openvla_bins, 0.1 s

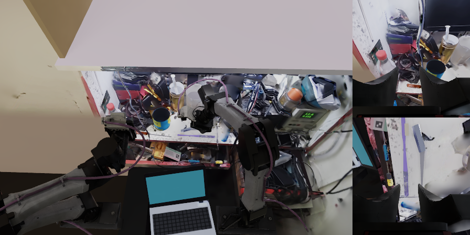R 123 53 956, -35 45 82, 7 -86 51, 34. L -191 6 755, 0 -85 53, 100 1 2, 40. Camera 1051, -1 -54 -84

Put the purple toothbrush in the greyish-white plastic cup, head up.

128 128 128 129 128 128 100 128 128 128 128 128 128 117
